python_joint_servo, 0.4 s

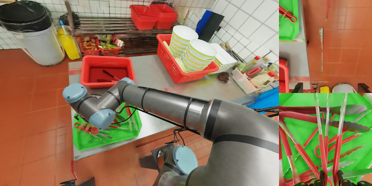R joints 124 -82 114 -113 -91 -96, 301 61 112, -12 -10 -99, -76 -63 16, 20. L joints 73 -126 111 -102 -82 -16, 373 362 435, 47 0 -88, -1 100 -1, 87. Camera 82 0 776, 47 -31 -83, -32 -93 17
right.servo_j([2.171, -1.424, 1.982, -1.973, -1.586, -1.668])
right.gripper.move(0.020)
left.servo_j([1.273, -2.196, 1.932, -1.779, -1.430, -0.279])
left.gripper.move(0.087)

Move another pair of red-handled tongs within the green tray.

right.servo_j([2.171, -1.465, 1.934, -1.888, -1.586, -1.669])
right.gripper.move(0.000)
